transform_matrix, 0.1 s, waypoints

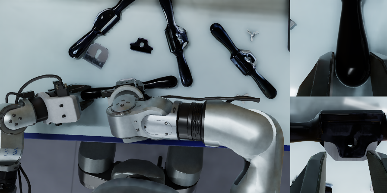R 182 57 36, 11 3 -99, -32 95 -1, 30. L 141 142 14, 23 -71 -67, -95 -32 1, 26. Camera 313 54 704, -22 -5 -97, 18 -98 1
right matrix: -0.941 -0.319 0.113 0.182 -0.318 0.948 0.026 0.057 -0.116 -0.011 -0.993 0.036; gripper: 0.030
left matrix: 0.221 -0.948 0.229 0.141 -0.628 -0.318 -0.710 0.142 0.746 0.013 -0.666 0.014; gripper: 0.026

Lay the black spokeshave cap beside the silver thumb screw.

right matrix: -0.937 -0.328 0.115 0.181 -0.326 0.945 0.039 0.060 -0.122 -0.001 -0.993 0.037; gripper: 0.031
left matrix: 0.217 -0.949 0.230 0.140 -0.628 -0.316 -0.711 0.142 0.747 0.010 -0.664 0.014; gripper: 0.000
